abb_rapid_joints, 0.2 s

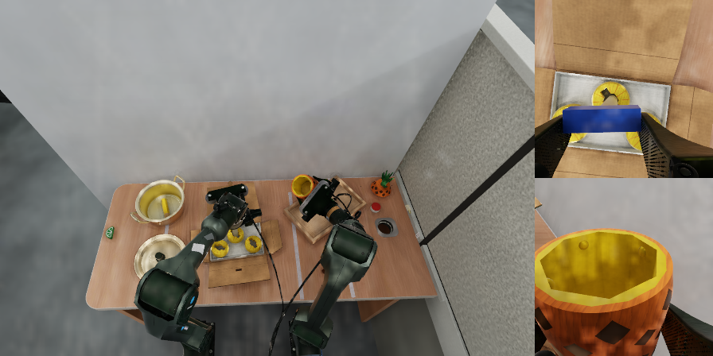R joints -30 111 -47 -70 -56 -6, 436 -192 104, 83 45 -34, 56 -62 55, 82. L joints -27 88 -60 12 55 -46, 301 54 130, 27 7 -96, 25 -97 0, 56. Camera -122 -37 1001, 56 -2 -83, -3 -100 0
T_ROB_R: MoveAbsJ [-30.0,111.3,-47.2,-70.1,-55.7,-6.2], vmax, fine, tool0;
T_ROB_R: g_MoveTo 81.8;
T_ROB_L: MoveAbsJ [-26.7,87.8,-59.8,11.8,55.0,-45.9], vmax, fine, tool0;
T_ROB_L: g_MoveTo 55.9;

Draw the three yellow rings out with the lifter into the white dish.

T_ROB_R: g_MoveTo 60.0;
T_ROB_L: MoveAbsJ [-25.1,87.4,-58.9,9.3,53.5,-35.8], vmax, fine, tool0;
T_ROB_L: g_MoveTo 40.3;
